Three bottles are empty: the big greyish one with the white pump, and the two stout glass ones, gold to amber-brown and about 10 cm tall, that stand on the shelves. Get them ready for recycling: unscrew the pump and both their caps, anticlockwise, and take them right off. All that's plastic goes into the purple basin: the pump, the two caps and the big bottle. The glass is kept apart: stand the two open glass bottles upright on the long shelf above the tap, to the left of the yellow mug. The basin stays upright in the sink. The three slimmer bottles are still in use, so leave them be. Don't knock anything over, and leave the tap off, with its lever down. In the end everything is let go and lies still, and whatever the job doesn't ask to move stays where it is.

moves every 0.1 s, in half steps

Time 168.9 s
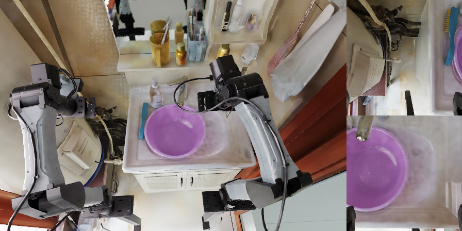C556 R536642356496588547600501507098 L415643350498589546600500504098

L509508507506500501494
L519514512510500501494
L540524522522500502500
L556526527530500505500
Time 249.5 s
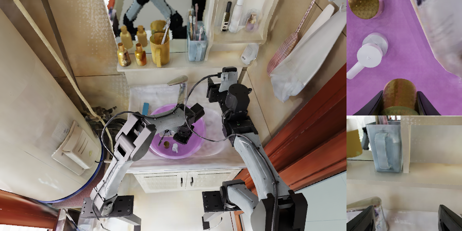C556 R540635384485510598599500515061 L508722358499600503546498589030

L506550501
L508542503
L508542503
L506538501
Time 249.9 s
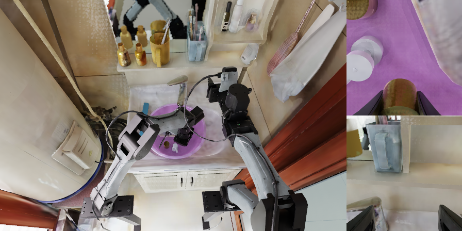C556 R540635384485510598599500515061 L509728359499600503546498589030

L506534501
L506530501
L504524500
L506524501
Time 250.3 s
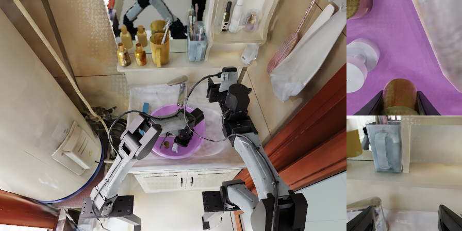C556 R540635384485510598599500515061 L509731359499600503546498589030

L508526501
L508526503
L508520503
L510510503
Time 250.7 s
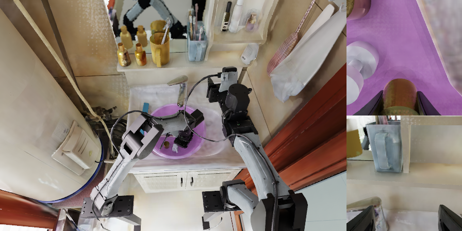C556 R540635384485510598599500515061 L509734359498600502546499589030

L510506505
L510506505
L510506505
L508504505
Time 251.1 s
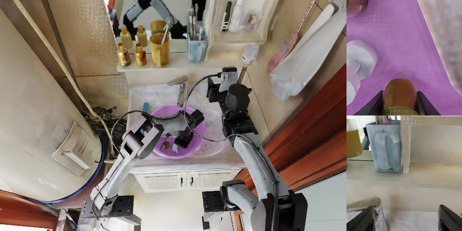C556 R540635384485510598599500515061 L509735359499600501546499589030

L506502505
L505498507
L503496506502498498514
L503496506502498498514
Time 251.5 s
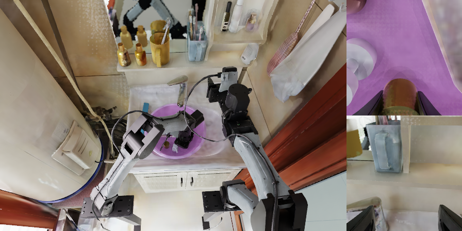C556 R540635384485510598599500515061 L510735358500600501546500589036

L503496506502498498512
L502496504
L502496504
L502496502
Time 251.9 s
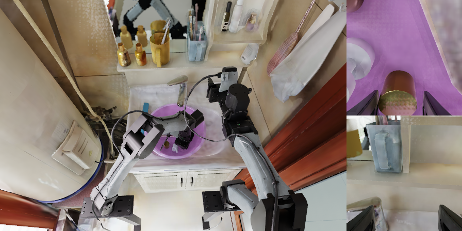C556 R540635384485510598599500515061 L510735359500600501546499589042

L502496502
L502496502
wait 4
L504486504
L509476509
L511444511
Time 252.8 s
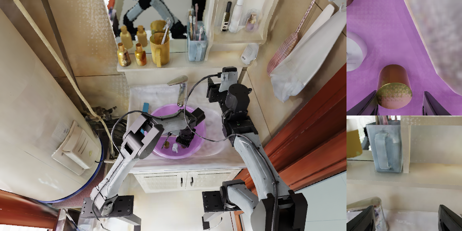C556 R540635384485510598599500515061 L512732361502600502545497589042

L507420507
L502396496
L501374490
L492356481505500494500
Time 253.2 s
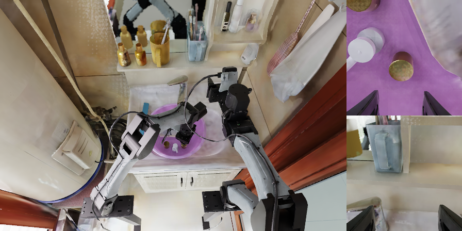C556 R540635384485510598599500515061 L510720359497600498545503589042

L492344481507502493500
L474350478507502493500
L458364476507502493500
L442378475505502494500
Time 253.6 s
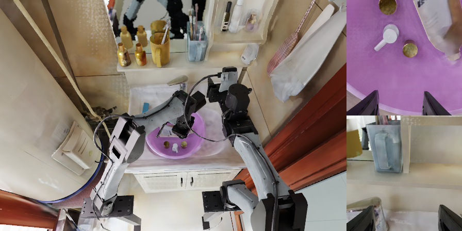C556 R540635384485510598599500515061 L507697356500600501545499589042

L430390473
L434422480
L448448481
L465478483498506504500
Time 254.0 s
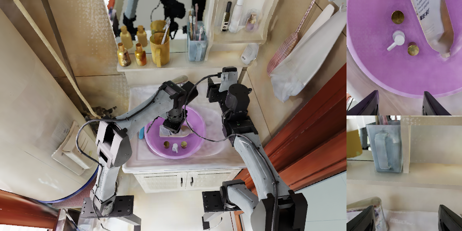C556 R540635384485510598599500515061 L499684355502600503544496590042

L477492484496506504500
L481494486
L481494486
L483494486
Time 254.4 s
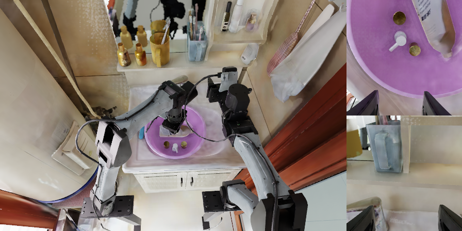C556 R540635384485510598599500515061 L499684354502600503545497589042

L483494486
L485494489
L491494493
L494498495
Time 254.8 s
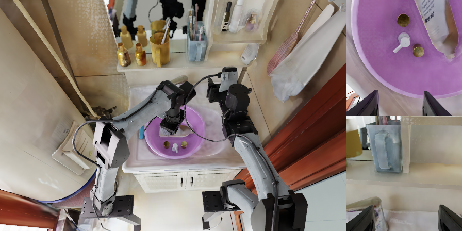C556 R540635384485510598599500515061 L497683353501600502546498589042

hold
hold
hold
hold
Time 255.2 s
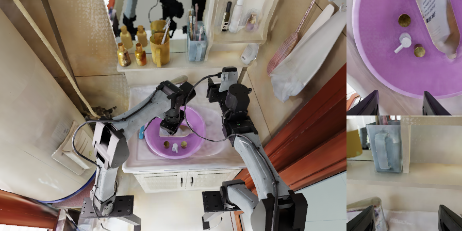C556 R540635384485510598599500515061 L497683352501600501546498589042

hold
hold
hold
hold
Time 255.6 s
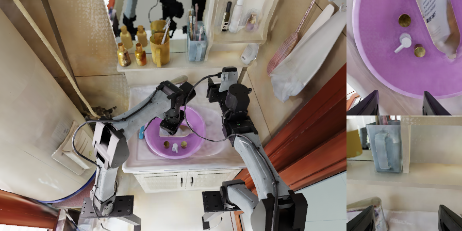C556 R540635384485510598599500515061 L497683352501600501546498589042

hold
hold
hold
hold
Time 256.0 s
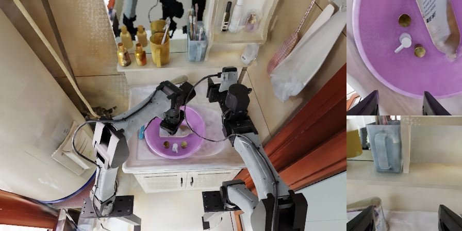C556 R540635384485510598599500515061 L497683352501600501546498589042

hold
hold
hold
hold
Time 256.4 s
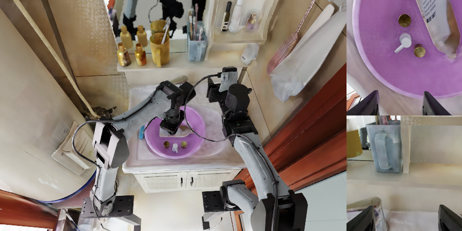C556 R540635384485510598599500515061 L497683352501600501546498589042

done
